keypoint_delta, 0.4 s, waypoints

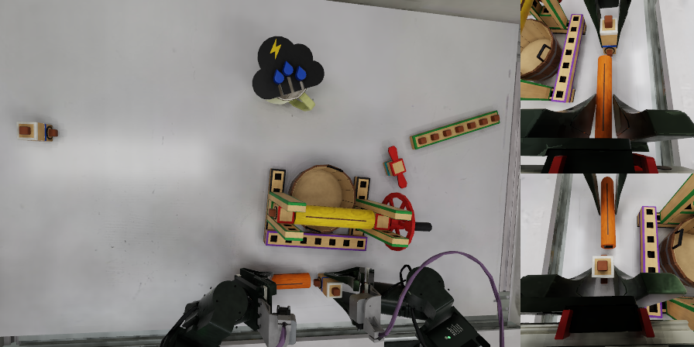R 261 667 -276, -87 49 0, 2 3 100, 31. L 131 659 -265, 88 48 1, -2 5 -100, 31. Camera 702, 16 98 -6, 99 -16 0

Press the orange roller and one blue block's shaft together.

R499499501500499513499498489 L504513496497503506497507481
